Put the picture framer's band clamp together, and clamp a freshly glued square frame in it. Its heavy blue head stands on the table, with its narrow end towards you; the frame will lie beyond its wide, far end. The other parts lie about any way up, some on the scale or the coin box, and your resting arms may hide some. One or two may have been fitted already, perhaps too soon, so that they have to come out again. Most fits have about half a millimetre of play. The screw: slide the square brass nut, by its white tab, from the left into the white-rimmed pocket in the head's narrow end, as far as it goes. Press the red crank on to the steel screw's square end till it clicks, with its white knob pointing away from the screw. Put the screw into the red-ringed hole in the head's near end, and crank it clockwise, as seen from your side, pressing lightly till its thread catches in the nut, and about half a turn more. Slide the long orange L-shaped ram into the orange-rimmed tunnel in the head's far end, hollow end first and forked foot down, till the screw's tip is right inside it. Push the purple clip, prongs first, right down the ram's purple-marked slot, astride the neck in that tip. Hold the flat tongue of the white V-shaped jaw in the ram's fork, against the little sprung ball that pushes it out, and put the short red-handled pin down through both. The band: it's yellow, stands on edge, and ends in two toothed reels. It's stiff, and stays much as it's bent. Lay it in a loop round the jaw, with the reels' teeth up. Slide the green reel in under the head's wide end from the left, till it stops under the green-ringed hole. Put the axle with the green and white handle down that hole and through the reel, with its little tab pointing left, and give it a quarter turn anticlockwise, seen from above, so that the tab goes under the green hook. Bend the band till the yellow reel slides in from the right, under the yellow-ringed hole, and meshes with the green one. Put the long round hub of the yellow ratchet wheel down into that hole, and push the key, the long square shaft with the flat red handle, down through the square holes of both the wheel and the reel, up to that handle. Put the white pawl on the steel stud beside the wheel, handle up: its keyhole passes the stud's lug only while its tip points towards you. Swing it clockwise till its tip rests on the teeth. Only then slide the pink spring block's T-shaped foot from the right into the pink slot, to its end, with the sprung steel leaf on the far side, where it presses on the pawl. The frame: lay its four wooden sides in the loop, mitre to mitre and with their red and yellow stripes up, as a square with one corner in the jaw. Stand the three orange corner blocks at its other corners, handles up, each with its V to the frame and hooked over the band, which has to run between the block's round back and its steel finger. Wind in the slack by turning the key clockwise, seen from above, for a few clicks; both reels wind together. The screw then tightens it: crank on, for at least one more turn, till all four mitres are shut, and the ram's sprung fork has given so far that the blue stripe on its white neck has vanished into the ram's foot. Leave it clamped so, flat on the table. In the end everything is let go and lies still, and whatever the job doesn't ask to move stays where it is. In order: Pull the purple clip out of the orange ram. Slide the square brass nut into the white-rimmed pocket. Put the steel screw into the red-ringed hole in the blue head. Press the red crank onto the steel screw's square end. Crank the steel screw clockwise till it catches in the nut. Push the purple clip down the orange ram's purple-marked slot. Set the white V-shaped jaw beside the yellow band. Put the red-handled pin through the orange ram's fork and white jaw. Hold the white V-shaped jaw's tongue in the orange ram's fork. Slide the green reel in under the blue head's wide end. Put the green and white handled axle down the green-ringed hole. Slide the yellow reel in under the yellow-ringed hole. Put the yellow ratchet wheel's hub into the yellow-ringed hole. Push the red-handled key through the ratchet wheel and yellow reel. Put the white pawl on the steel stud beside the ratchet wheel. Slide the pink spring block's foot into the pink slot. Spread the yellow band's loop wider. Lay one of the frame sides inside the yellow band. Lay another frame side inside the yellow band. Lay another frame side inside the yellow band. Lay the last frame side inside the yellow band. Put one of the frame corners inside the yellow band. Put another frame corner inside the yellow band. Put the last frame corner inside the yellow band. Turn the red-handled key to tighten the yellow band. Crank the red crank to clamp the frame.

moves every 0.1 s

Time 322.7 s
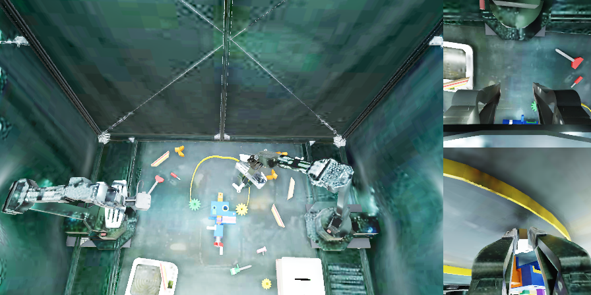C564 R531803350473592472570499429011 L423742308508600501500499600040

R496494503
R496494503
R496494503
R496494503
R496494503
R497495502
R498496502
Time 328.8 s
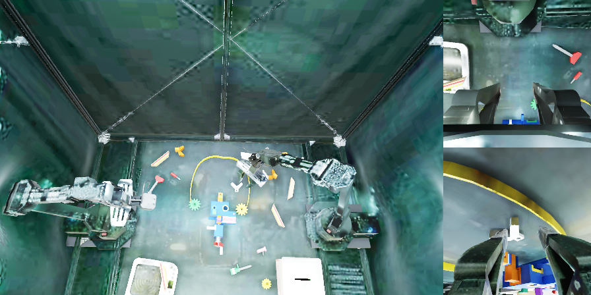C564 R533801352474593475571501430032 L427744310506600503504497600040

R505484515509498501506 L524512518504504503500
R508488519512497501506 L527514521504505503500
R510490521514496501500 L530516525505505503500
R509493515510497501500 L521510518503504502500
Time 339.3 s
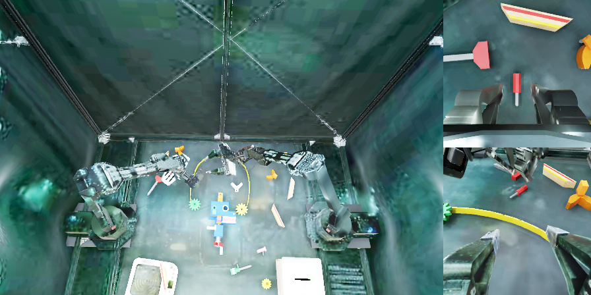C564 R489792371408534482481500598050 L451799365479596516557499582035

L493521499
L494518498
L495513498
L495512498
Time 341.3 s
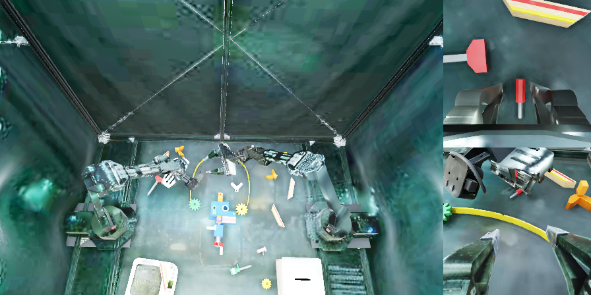C564 R489792371408534482481500598050 L449808364477596515557501582035

hold
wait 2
L499500499500499500465
L500500499500499500465
L500500500500500500479
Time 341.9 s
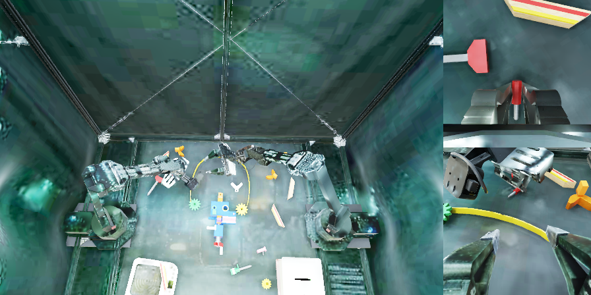C564 R489792371408534482481500598050 L449808364477596515556501583010

L500500500500500500490
L500500500500500500490
L500500500500500500490
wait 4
R496490504504505500500
R491479508508509500500
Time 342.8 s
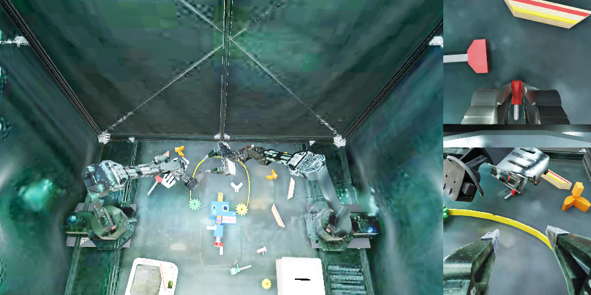C564 R488790373407534487485497599050 L449808364477596515556501583010

R490469510512513499500 L500489500
R490465508512515498500 L500477500
R494462507512517497500 L504473501501495498490
R499463506510517496500 L510473503502491496490
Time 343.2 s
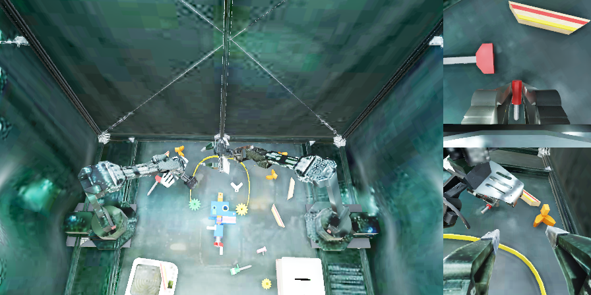C564 R485776376407535509502481598050 L448803364476596513553502585010

R502476504507512497500 L510481503502492496490
R506477502505512496500 L511485504502489496490
R510475502505515495500 L514487504502485495490
R509478500505512496500 L512489504501488495490
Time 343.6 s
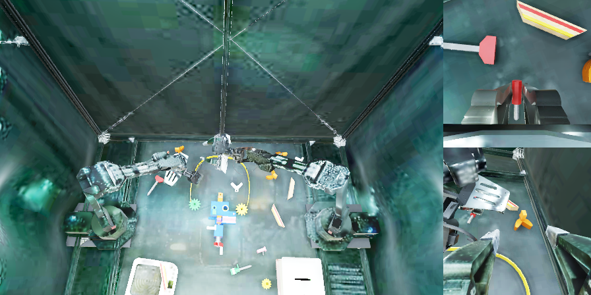C564 R486766378411537525516474595050 L451800364477597512542499591010

R513478495504512495500 L512492503501488496490
R519478494502514494500 L513493503501485496490
R518479494501513494500 L512494503501487496490
R521483490500512493500 L512495503501487496490
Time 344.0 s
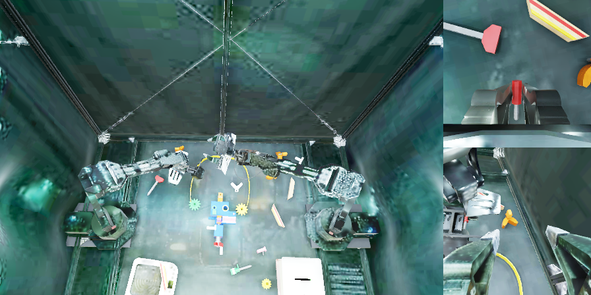C564 R491754377417539540529468590050 L453798365478597509526497596010

R526485487499512491500 L513494503501486496490
R526487487499511492500 L512495503501487497490
R528491484498510491500 L512494503501487497490
R530495481496509490500 L512495504501486497490
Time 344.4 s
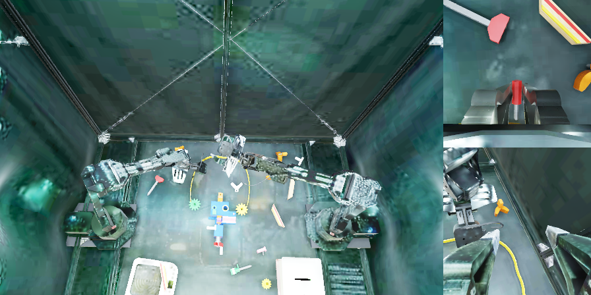C564 R500746372426545551538466586050 L456798365479598507509495599010

R531495479496509490500 L512494504500486496490
R532499477494508489500 L512494503500487496490
R533502476494506488500 L513495503501487497490
R534503475493505488500 L514495503501487497490
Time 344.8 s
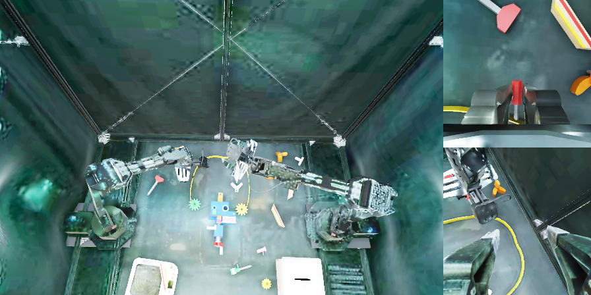C564 R512741364438556555544467584050 L459797365481598503489495599010

R522507483495503491500 L511495503500491497490
R522509482495502491500 L510495502500491497490
R526511478494502489500 L511495503501489497490
R531509474493502488500 L512495503501487497490
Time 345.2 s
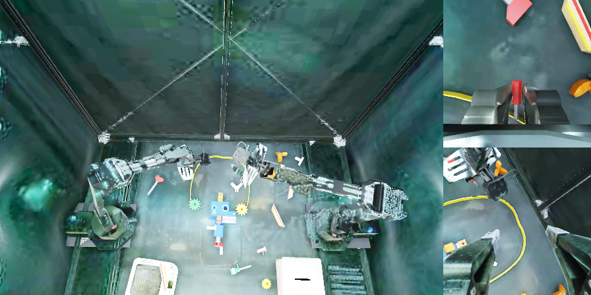C564 R520740358443563553544469584050 L461797365483598501478495597010

R520510481495501491500 L510495503501492498490
R521511481495500490500 L510495503500492498490
R525512478494500489500 L511495503500489497490
R530512473492500487500 L512494503500486497490
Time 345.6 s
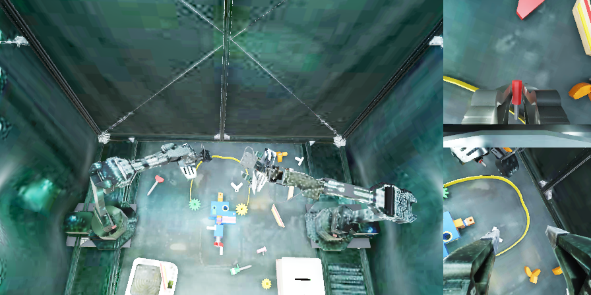C564 R530739349450572548543472586050 L463797366484599499463495593010

R520511481495499490500 L510494503501491498490
R520513481495498490500 L511495503500492498490
R525513478494498489500 L512495503500490497490
R530514473492497487500 L513494503500487497490
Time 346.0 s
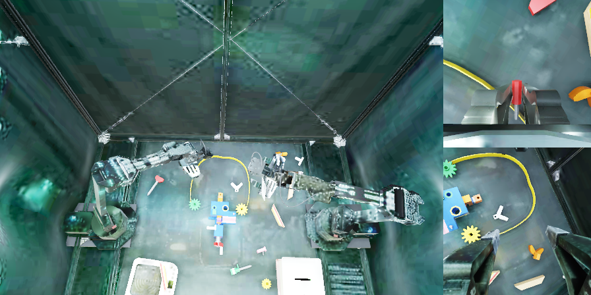C564 R539739341455579542539475589050 L466797366485599496451496587010

R520514481494498489500 L510494503501491497490
R520513482494497489500 L510494503500491498490
R524514478494496488500 L512494504500489498490
R530513474493496487500 L513494503500487498490
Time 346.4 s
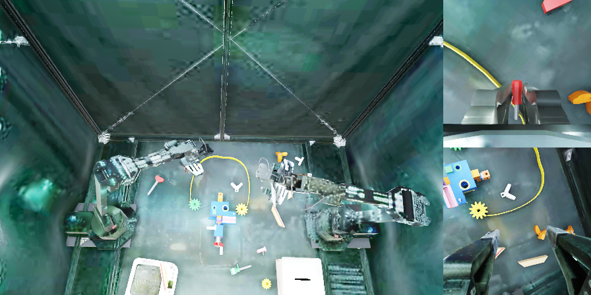C564 R547739334461585535534478591050 L468797366487599494440497580010

R520513481495497490500 L510494503501491497490
R520512482494496489500 L511494503500491497490
R525513479493495488500 L511494503500489498490
R530512474492494487500 L513494504500487498490
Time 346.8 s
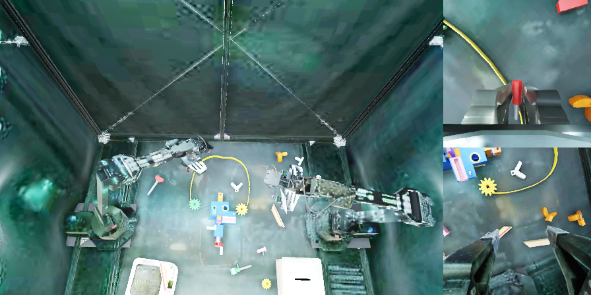C564 R556739326466590526528483594050 L470797366488599492429498571010

R520512482495496489500 L510494503500492498490
R520512482495495488500 L511494503500492498490
R525513480494493487500 L512494503500489498490
R531512476493492486500 L513494504500487498490
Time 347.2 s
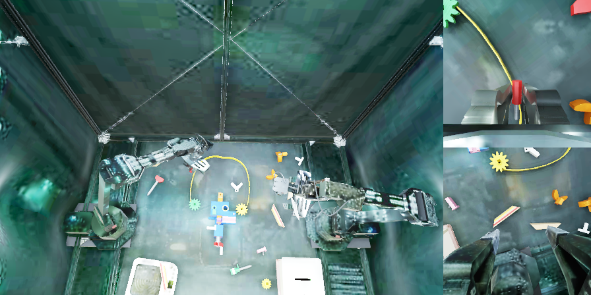C564 R565739319472594518521488597050 L473797366490599489421498561010

R521511484495494489500 L510493503500492498490
R522511484495494488500 L510493503500491498490
R527511482494492487500 L512493503500489498490
R532510478493491486500 L513494503499487498490
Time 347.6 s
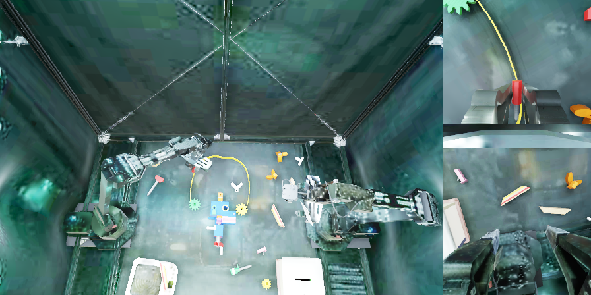C564 R575739312478597509513493599050 L475797367492599487413499549010

R533509478493490486500 L515494504499484498490
R533508478493490485500 L516493504499481498490
R521509487495493488500 L517493504498480498490
R509509494498496491500 L518494503498480498490
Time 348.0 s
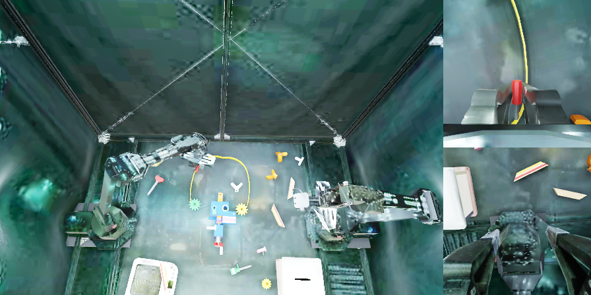C564 R585739306485599501503500600050 L480797367495598483404500527010

R500509499499498493500 L518493504498480498490
R498509500500499493500 L518493504498480499490
R498509500500499493500 L518495504497480499490
R498509501500500493500 L518495504497480499490
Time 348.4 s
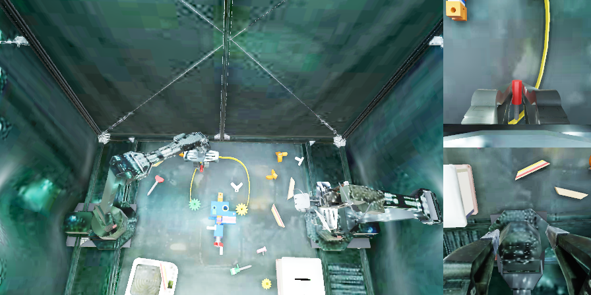C564 R585739306485599500502500600050 L484797367499598479400499500010

R498509501500500493500 L518497504497481499490
R497509501500500494500 L517499504497481499490
R497509501500500494500 L513498503498488499490
R497509501500500494500 L509499503499494498490
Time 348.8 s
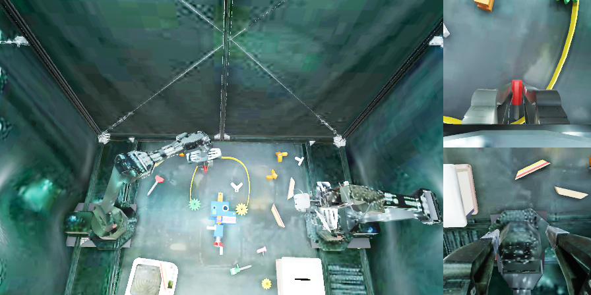C564 R585739306485599500502500600050 L488799368502597475402497481010

R497509501500500493500 L507500503500497498490
R497509501500500493500 L506501503501497498490
R498507501500500495500 L506501503501497498490
R499507501500500495500 L505502502
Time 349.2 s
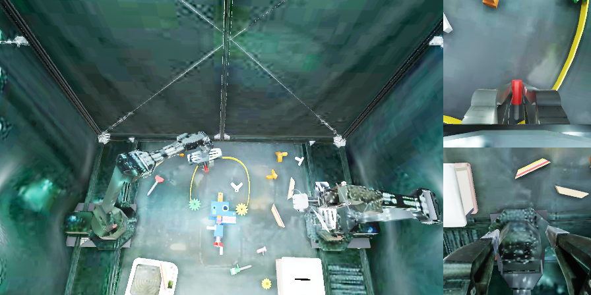C564 R585740306487599500502500600050 L489801368504597475403498477010

R499507501500500496500 L504503501500498499490
R499506501500500496500 L504502502
R498505501500500496500 L503500501
R498505501500500496500 L503497501
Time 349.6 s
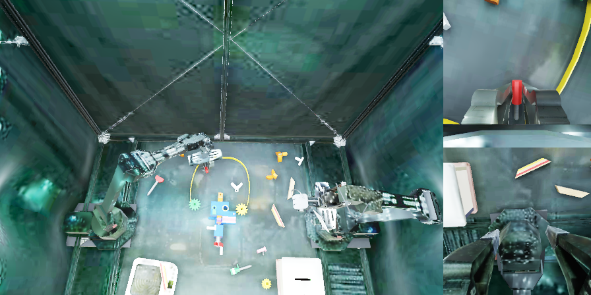C564 R585740306487599500502500600050 L490804368504597474403497476010

R498505501500500496500 L503495502
R498505501500500496500 L502495501
R498505501500500496500 L502495501
R498505501500500496500 L502495501
R498505501500500496500 L502495501
R499504500500499497500 L502495501
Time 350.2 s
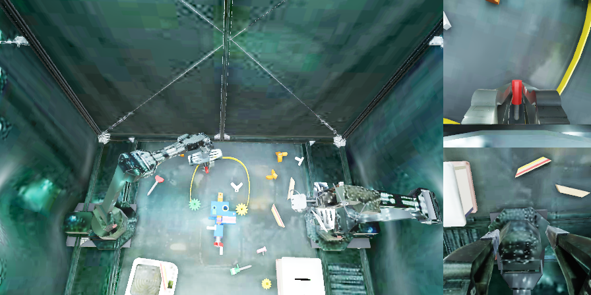C564 R585741306489599500502500600050 L490804368504597474403498476010

R500503500 L502495501
L502495501
L502495501
L502495501
L502495501
L502495501
L502495502
L502496502
L501497502
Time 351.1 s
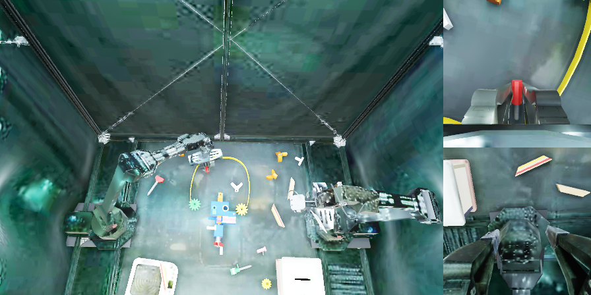C564 R585742306491600500501500600050 L490803369505597474403498476010

L501497501
L500497501
L500497501
L500497501
L501497501
L501497501
L500497501
L500498501
L500498501
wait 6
L500504500
L500508500
L500510500
L499510499
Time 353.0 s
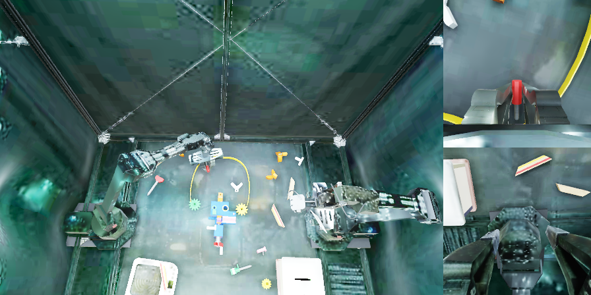C564 R585742306491600500501500600050 L491803369506597476403500475010

L498513498
L497515497
L497517497
L496519497
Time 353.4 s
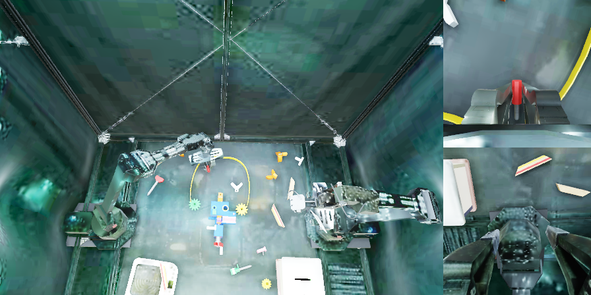C564 R585742306491600500501500600050 L492804370507597477403501475010

L496517496498500502490
L496514496498500502490
L496512496498500503490
L496512497498500503490
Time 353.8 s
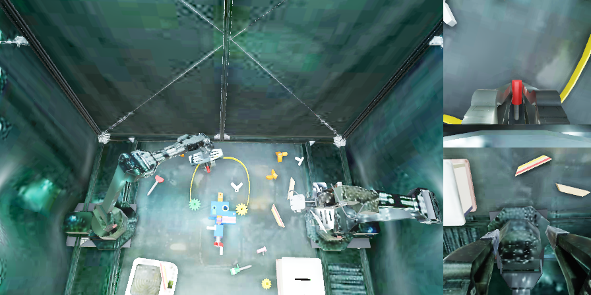C564 R585742306491600500501500600050 L492805369507597476403501475010

L496512497498500502490
L496511497
L496511497498500502490
L496510497498500503490
L496510497498501503490
L496511497
L497511497
L498510498
L498510498
L498510498
L498510498
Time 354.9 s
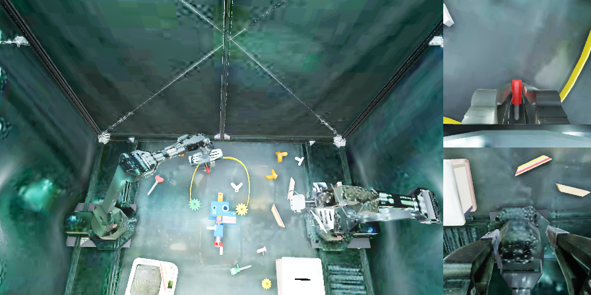C564 R585742306491600500501500600050 L491806369506597475403500475010

L498510498
L499507498
L499506499
L499506499
L499505499
L498506499
L499505499
L499505499
L499505499
L499505499
L499505499
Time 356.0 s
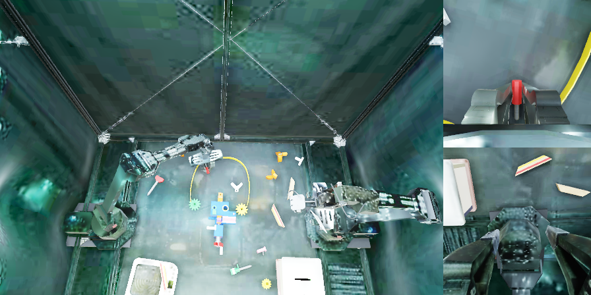C564 R585742306491600500501500600050 L491807369505597475403499475010

L499505498
L500503499
L500501500
hold
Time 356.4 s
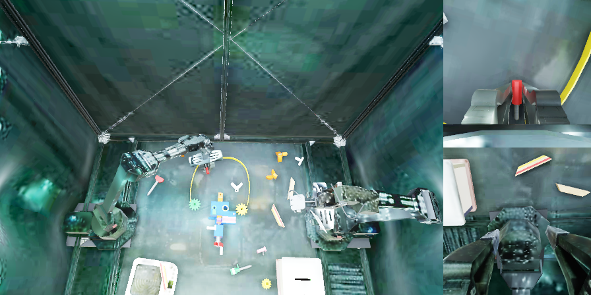C564 R585742306491600500501500600050 L490808369505597474403498475010

L500501500500500500524
L500501500500500500524
L500501500500500500519
hold
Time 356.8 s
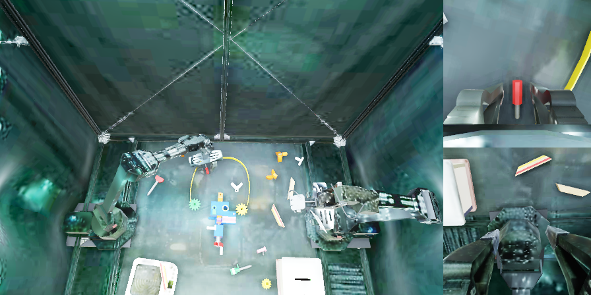C564 R585742306491600500501500600050 L490808369505597474403498475033

hold
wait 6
R492500506503506500500 L500489501
R483501512505511500500 L499477502
R473501517507516500500 L500466499501502499500
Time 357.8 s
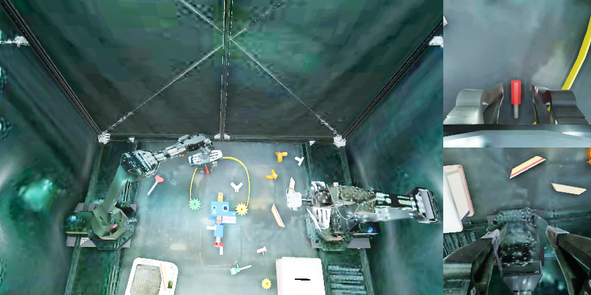C564 R582743308492600504509496600050 L490806368504596473403497476033

R468500520508518501500 L500457497502503498500
R468500521509517502500 L500454490503507497500
R471500520508516503500 L499455481503511496500
R474499517507513503500 L500459477503513496500
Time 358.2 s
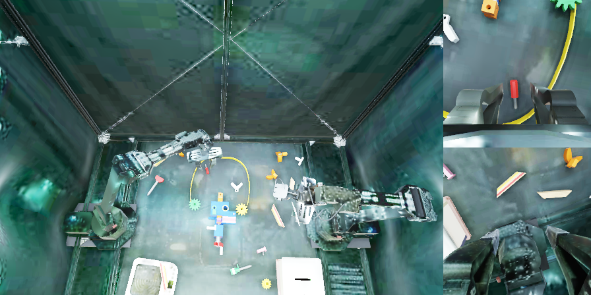C564 R572744315494599515529487595050 L489793366504597475401500484033

R474499517507513503500 L497462471503514497500
R473500518508513503500 L494464469503515498500
R474499518508513504500 L492466471503515498500
R474500519508513505496 L491467471503515498500
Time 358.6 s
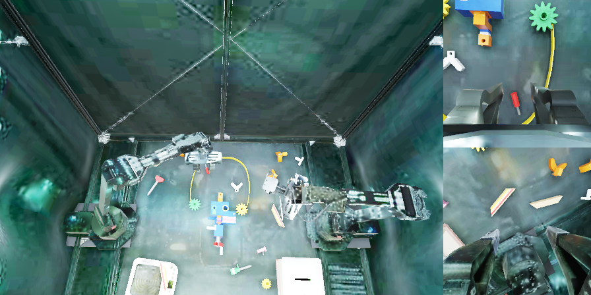C564 R564746320496597524543480588050 L488781358503597478400504502033

R472500521509514506500 L489468469503516498500
R474500520508512505500 L489472472503514498500
R472501520508512505500 L487472471503515498500
R469502522509513506500 L484471470503516498500
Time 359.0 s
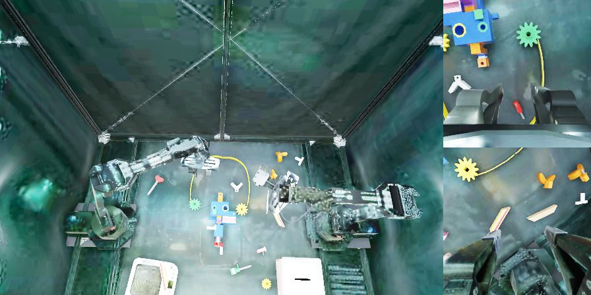C564 R557748326497595532555475580047 L485773350502598480402506517033

R473501519508512506500 L485474472503514498500
R471502521509512507500 L484476471503514498500
R468503523510512508500 L482476471503516498500
R472502521509511507500 L483479474502514499500
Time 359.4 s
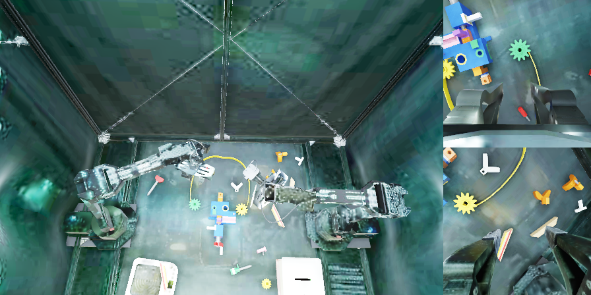C564 R547751333497591542567471568047 L480764341502599484407508535033

R471503521509510508500 L482481474502514499500
R468504523510511509500 L479482474502515499500
R469504522509510509500 L480483476502514499500
R469505522509509509500 L479484477503514499500
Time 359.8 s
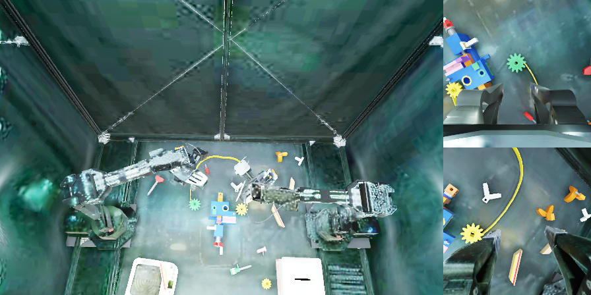C564 R536756340497586552578469555047 L474756333502599486415509552033

R468506523510509510500 L478486477503514499500
R467507522510509510500 L478486477503514499500
R467508522510508511495 L477488478502514499500
R466509522510508511495 L476489479502515499500
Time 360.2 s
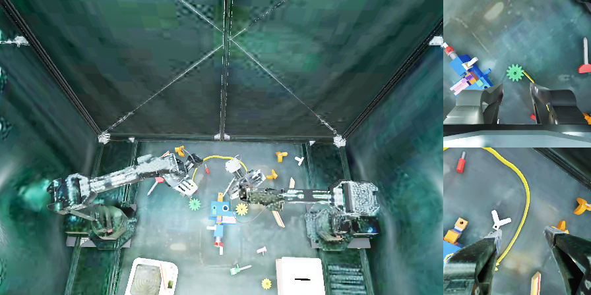C564 R526762347496580561586471543044 L466751326503599489425509566033

R466510523509508511500 L475489480502515499500
R466510521509507512500 L475491480502515500500
R467512521508506512500 L474492481503514500500
R467512520508505512500 L474493482503514500500
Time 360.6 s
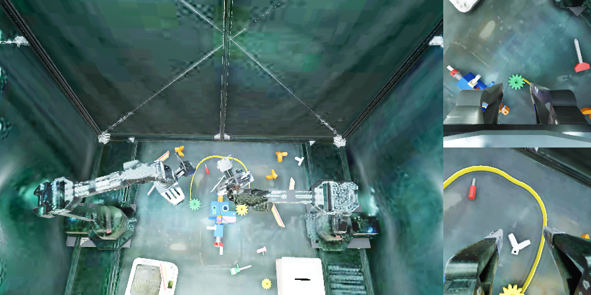C564 R516770353494574567591476534043 L459747321503600492436508576033

R468513519508504512500 L474495483502515500500
R469515519507504512500 L474496485502515500500
R469515518507503512500 L473497486502514500500
R470515517506502512500 L473498486503515500500
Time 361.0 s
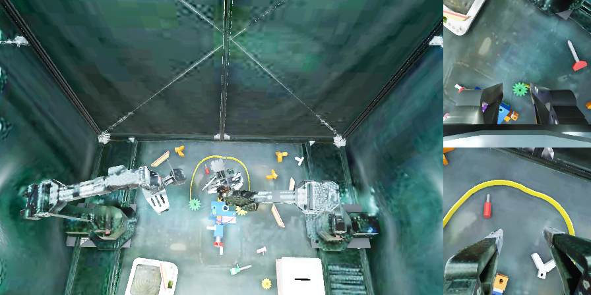C564 R506781359490568573595485527043 L449743315505600494453507588033

R471516515505502512500 L473499487503515500500
R471516514505502512500 L473500488503515501500
R473517514505502512500 L469501488503517501500
R475515512504501511500 L466502489503518500500
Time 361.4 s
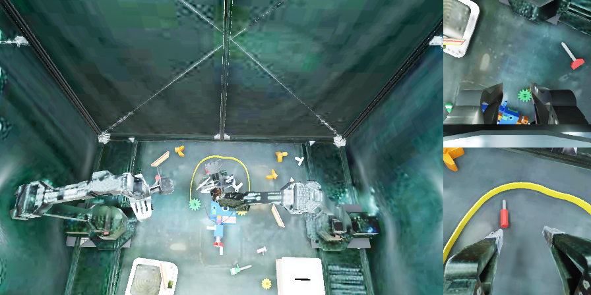C564 R498793363485564576597494524043 L439741311507600497471505595033

R482505509503500509500 L475504492502513501500
R488493506502500506500 L479505494502511501500
R493485505502500505500 L481506495503511502500
R494483504502500505500 L480506495503511502500
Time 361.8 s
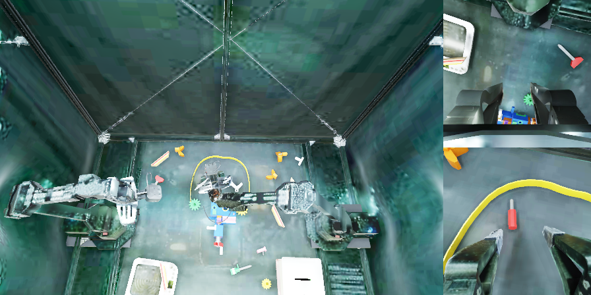C564 R495797364483562576597496525043 L431740309509600499485502599033

R495484504502501504500 L484506496502510502500
R496484504501501504500 L491506498501506503500
R496484503501501504500 L493507498501505503500
R496484503501501504500 L493507498501505503500
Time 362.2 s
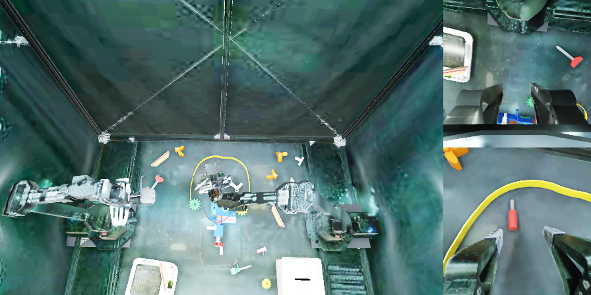C564 R495797364483562576597496525043 L427741309510600500491501600033

R496484503501501504500 L492507498501505503500
R496484503501501504500 L493507498501505503500
R496484503501501504500 L493506498501505503500
R496484503501501504500 L493506498501506503500
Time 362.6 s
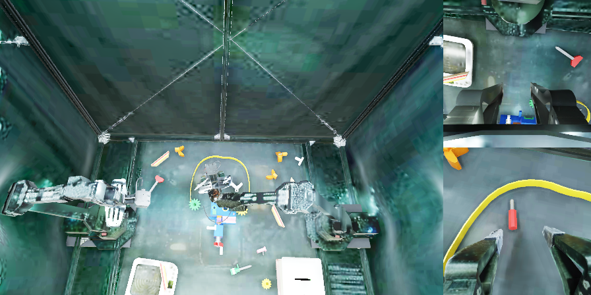C564 R495797364483563576597496525043 L424741308511599500497500600033

R495483504502501504500 L496506499501504503500
R495483504502501504500 L499506499501502503500
R496485502501500504500 L501506499500501504500
R496486502501500503500 L501506498500501504500
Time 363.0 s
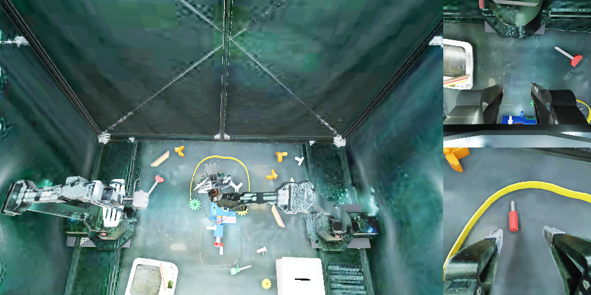C564 R495796364483562576597497525043 L422741308511599501500499600033

R497486502501500503500 L502506499500501504500
R497486502501500503500 L502505499500501504500
R497486502501500503500 L502506499500500504500
R497486502501500503500 L502506499500500504500
